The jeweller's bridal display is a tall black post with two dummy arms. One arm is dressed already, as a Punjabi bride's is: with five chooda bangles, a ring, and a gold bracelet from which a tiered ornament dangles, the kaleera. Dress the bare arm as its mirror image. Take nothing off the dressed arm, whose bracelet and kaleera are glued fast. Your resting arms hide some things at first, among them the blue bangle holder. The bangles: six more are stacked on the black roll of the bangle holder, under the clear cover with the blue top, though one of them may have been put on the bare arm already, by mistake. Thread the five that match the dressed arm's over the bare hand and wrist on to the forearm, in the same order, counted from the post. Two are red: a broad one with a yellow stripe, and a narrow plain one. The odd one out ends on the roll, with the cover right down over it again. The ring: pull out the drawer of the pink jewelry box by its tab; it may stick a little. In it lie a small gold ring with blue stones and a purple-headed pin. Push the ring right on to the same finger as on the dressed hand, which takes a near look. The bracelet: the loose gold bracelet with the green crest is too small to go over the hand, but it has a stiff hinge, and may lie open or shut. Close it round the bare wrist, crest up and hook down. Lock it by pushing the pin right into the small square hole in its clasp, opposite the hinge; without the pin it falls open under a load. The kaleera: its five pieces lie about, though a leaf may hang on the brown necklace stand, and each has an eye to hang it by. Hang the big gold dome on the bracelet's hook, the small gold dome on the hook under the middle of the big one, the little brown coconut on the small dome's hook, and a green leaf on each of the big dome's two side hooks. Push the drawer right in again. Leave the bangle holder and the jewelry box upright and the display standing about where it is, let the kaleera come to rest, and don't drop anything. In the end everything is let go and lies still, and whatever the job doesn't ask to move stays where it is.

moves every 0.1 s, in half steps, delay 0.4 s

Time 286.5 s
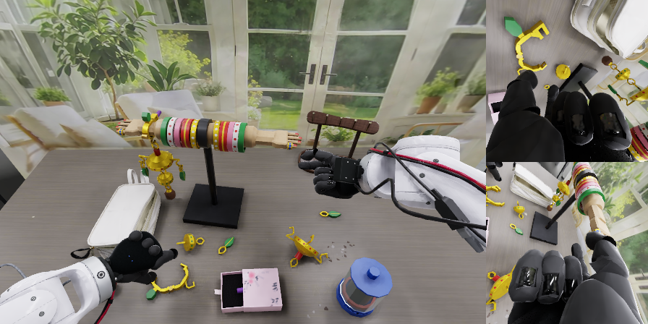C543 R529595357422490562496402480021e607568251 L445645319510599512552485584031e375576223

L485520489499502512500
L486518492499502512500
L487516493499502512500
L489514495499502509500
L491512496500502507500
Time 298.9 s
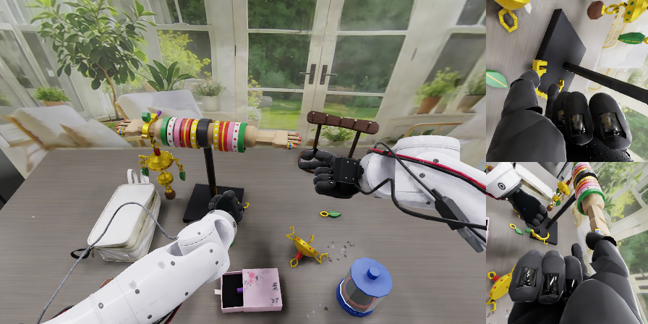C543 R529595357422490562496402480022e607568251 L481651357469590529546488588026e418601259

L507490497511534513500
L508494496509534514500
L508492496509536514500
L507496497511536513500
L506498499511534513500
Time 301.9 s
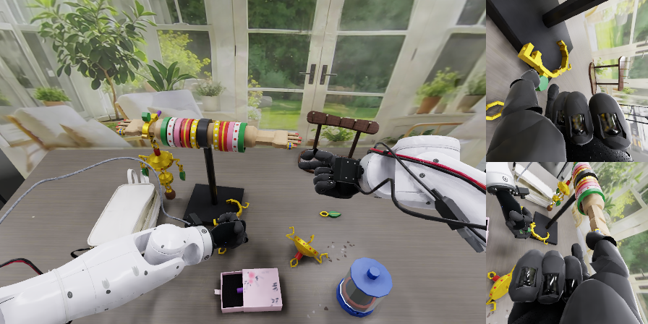C543 R529595357422490562496402480022e607568251 L486658355486571569598500520026e404589267

L501504498499500502473
L501502498500500500489
L501500498500500500489
L501500498500500500489
hold
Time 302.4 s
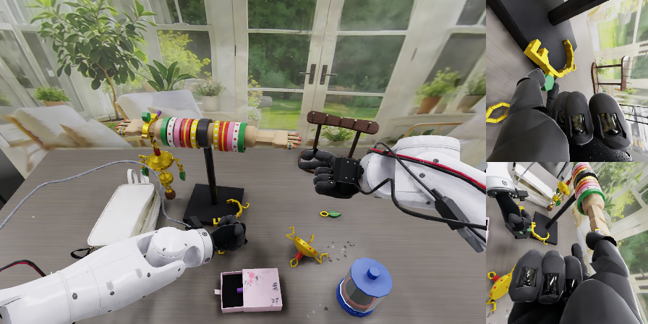C543 R529595357422490562496402480022e607568251 L486661355485571569598501520015e405590267

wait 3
R515526493499490502500 L500480500
R530552489499480502500 L500458500
R536558491496484499500 L499456504
R521532495496494499500 L501448491493492490490
R506508499 L506442472483486483490
L506448475487488483490
L509448474489488485490
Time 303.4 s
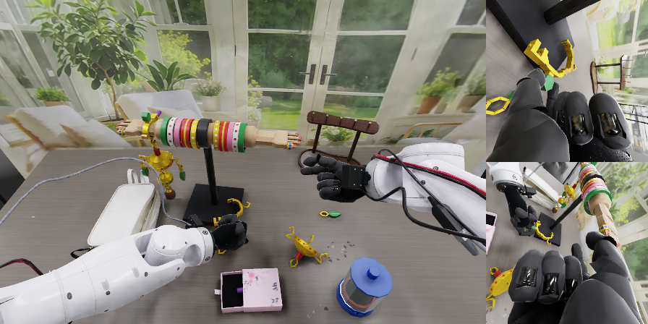C543 R533601355416490554499402480022e607567250 L486656354485571569598501520015e403589267

L508442469485486484490
L512444474486488485490
L512442477487488483490
L512438474484486481490
L512442477486488485490
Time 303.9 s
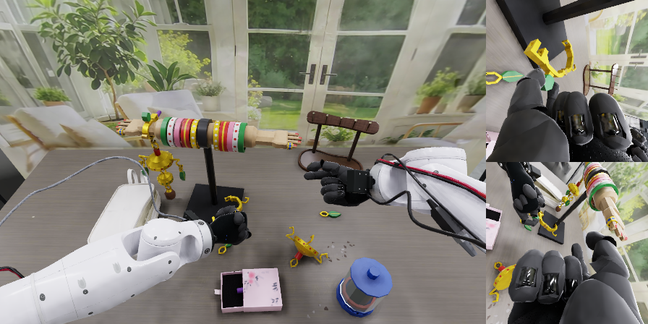C543 R534602355416490553499402481022e608567249 L488644347488582556594491532015e398588263

L511440481486488485490
L515434479486486482490
L513438485489488485490
L515438486487488483490
L518432486484484481490
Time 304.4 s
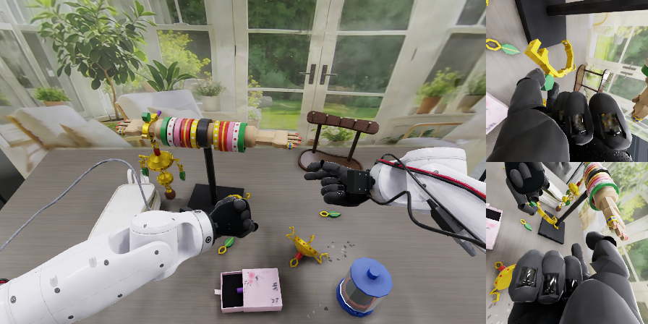C543 R534602355416490553499402481022e608567249 L491630340494590543588484545015e395589260

L517436490487488483490
L517436493487488483490
L516430495484486481490
L517434497487488483490
L516434505487486483490
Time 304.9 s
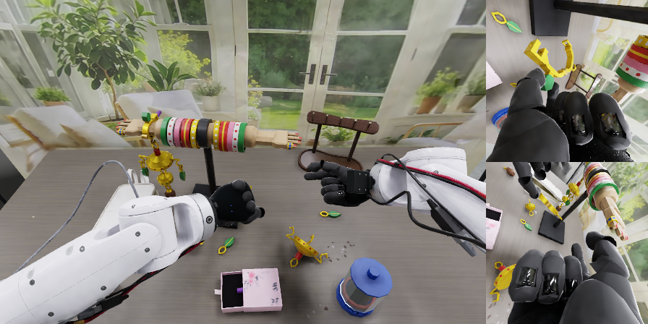C543 R534602355416490553499402481022e608567249 L495615336503595531579479557015e397590259

L518428506484484481490
L518434506488488482490
Re503490502 L516434512490488483490
Re503490502 L518430513484486481490
L517434515487488483490
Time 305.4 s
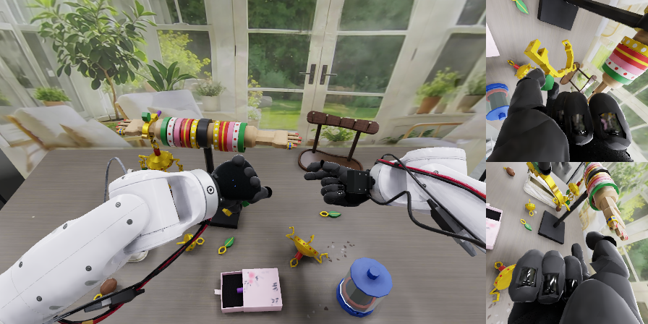C543 R534602355416490553499402481022e608567249 L498602335512598518569478569015e402592262

L515436521489486485490
L516432522484484481490
L516436519487488483490
L514436522487488483490
L516434526484484481490
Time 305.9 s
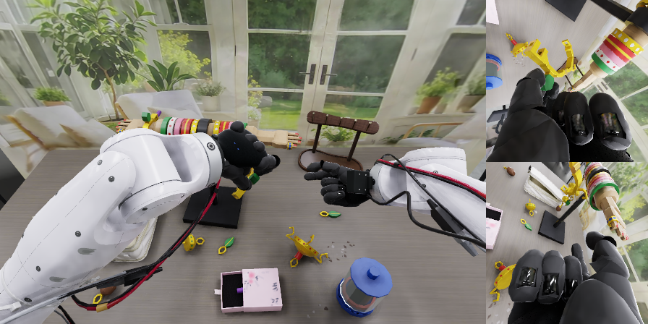C543 R534602355416490553499402481022e608566250 L503586337526596507556479580015e412592269

L514436525487486483490
L515438523487488483490
L516434526484486481490
L514438525487488483490
L510442537489490487490
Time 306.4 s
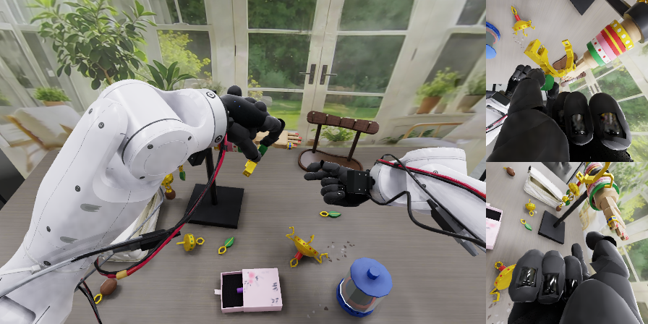C543 R534603355416490553499402481022e608566250 L506571342540592498543484589015e422589277

L508446547490490490490
L507446552491490489490
L504466560489490487490
L501484570488490486490
L501494570489490487490
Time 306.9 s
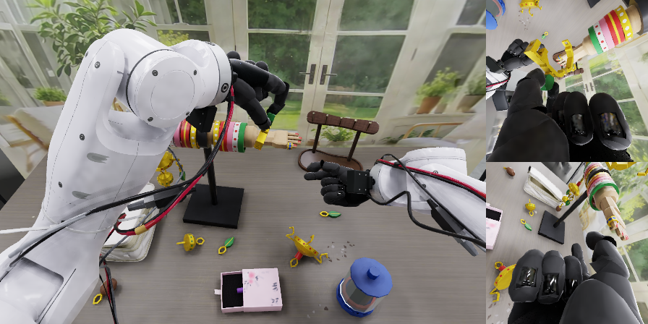C543 R534603355416490553499402481022e608566250 L509558350551586492532490594015e430583284

L502508566489490487490
L502520563489490487490
L499526559488490489490
L500516537493494493490
L502512528495496494490
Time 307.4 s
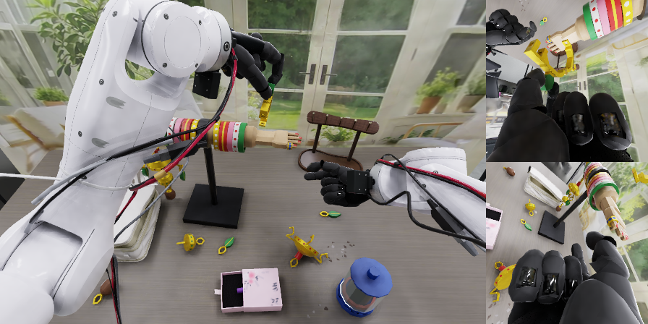C543 R534603355416490553499402481022e608566250 L510555365560579489523496597015e436576289

L502514528495496494490
L502516528496496495490
L501512523496496495490
L502508518
L501504516498498496490
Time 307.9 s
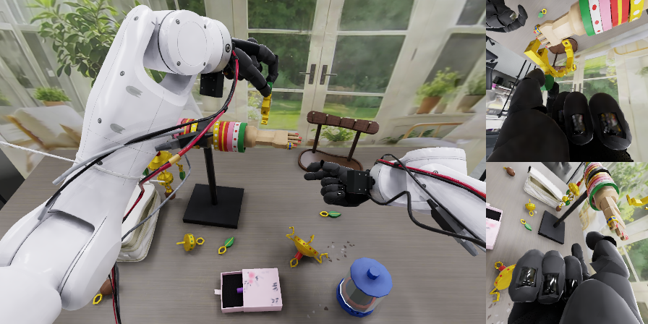C543 R534603355416490553499402481022e608566250 L510560375566574487518501598015e438575290

L501504513
L501504513498498496490
L502504514
L502502511
L501498506
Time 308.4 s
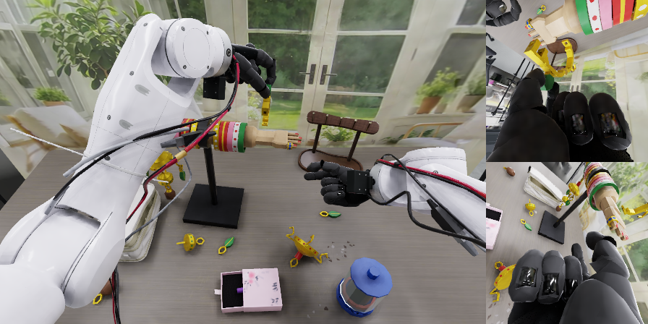C543 R534603355416490553499402481022e608566250 L510563379568572487516503599015e439574291

L500496503
L500494503
L502496501
L502494501
L502496501
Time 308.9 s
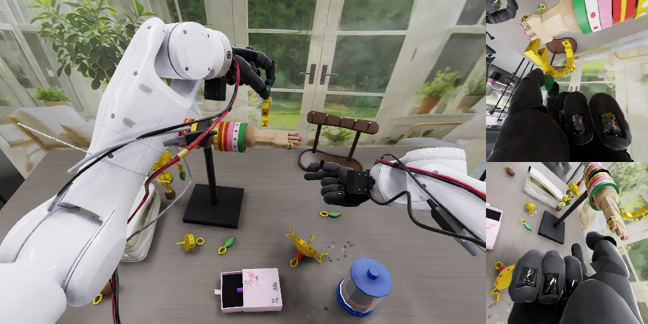C543 R534603355416490553499402481022e608566250 L510565381569572487515504599015e440574291

L502496501
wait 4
L500522503498498499490
L501546508
L501564508
L503566507
L499550484
L495536466
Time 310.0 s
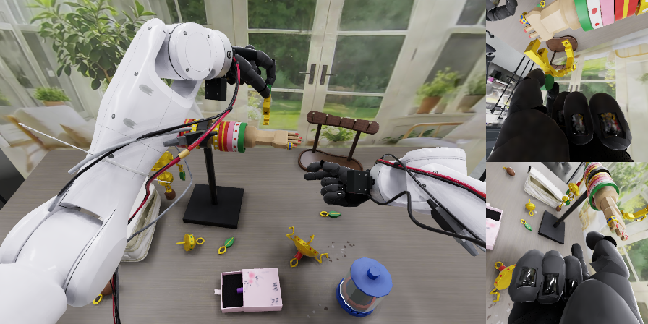C543 R534603355416490553499402481022e608566250 L511566382570571487514503599015e440575290

L493524463
L492520470
L494516478
L497518488
L497520493
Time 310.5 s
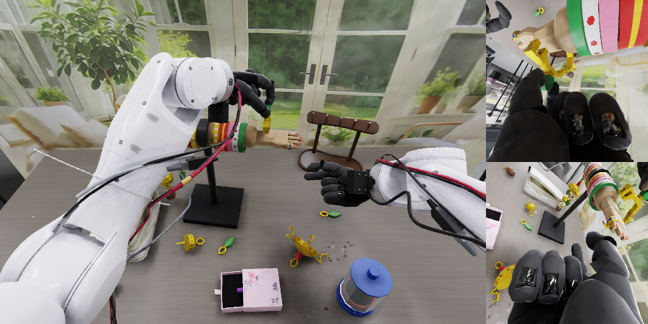C543 R534603355416490553499402481022e608566250 L511577379570570487514504599015e439581286

L496522495
L495520496
L497520498
L498518496
L498514496
